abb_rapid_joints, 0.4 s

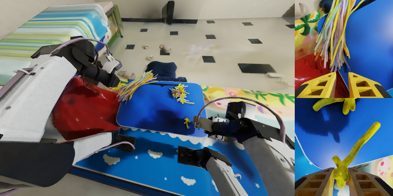R joints -15 55 31 -56 -3 -96, 157 -262 61, 19 1 -98, 97 -16 18, 16. L joints 14 78 75 -67 16 36, 297 256 211, 38 -18 -91, -43 -90 0, 15. Camera 48 7 562, 43 15 -89, 17 -98 -8
T_ROB_R: MoveAbsJ [-15.0,54.6,30.8,-56.0,-3.1,-95.6], vmax, fine, tool0;
T_ROB_R: g_MoveTo 16.3;
T_ROB_L: MoveAbsJ [13.6,78.4,75.3,-67.2,16.1,36.5], vmax, fine, tool0;
T_ROB_L: g_MoveTo 14.9;

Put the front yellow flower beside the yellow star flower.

T_ROB_R: MoveAbsJ [-16.8,55.9,25.1,-51.3,-3.6,-98.4], vmax, fine, tool0;
T_ROB_R: g_MoveTo 12.5;
